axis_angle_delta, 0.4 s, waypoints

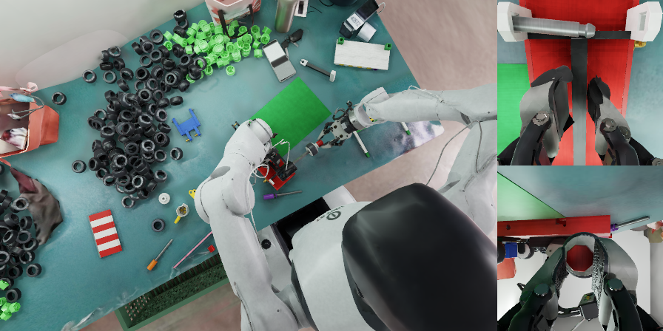R 290 -174 65, -5 74 -67, -100 -6 2, 23. L 310 32 51, -39 -9 -92, -24 97 0, 13. Camera 296 130 1265, 4 -2 -100, -48 -88 0

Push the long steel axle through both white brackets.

right position: 0.5 -0.3 0.2; rotation: 0.00 0.04 1.00 2.0; gripper: 0.0
left position: -0.1 -0.1 0.0; rotation: -0.55 0.35 0.76 0.6; gripper: 0.0
